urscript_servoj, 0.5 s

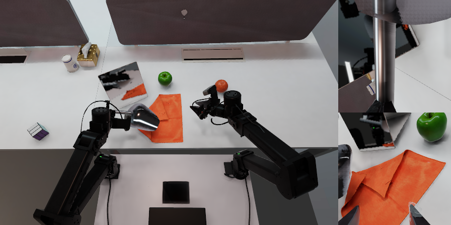R joints 20 57 28 1 -36 10, 254 -98 150, 46 79 -40, 66 -61 -44, 47. L joints -12 31 31 -36 -17 95, 235 292 144, 79 9 -61, -61 23 -76, 4. Camera -161 14 899, 46 1 -89, -2 -100 -2
servoj([0.3419, 0.9916, 0.4926, 0.0191, -0.6285, 0.1665]) # right
rq_move(120) # right
servoj([-0.2115, 0.5340, 0.5335, -0.6364, -0.3042, 1.6644]) # left
rq_move(244) # left

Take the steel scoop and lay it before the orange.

servoj([0.4117, 1.2286, 0.6881, -0.0933, -0.7742, 0.1243]) # right
rq_move(122) # right
servoj([-0.4272, 0.6962, 0.5364, -0.4733, -0.2515, 1.7033]) # left
rq_move(255) # left
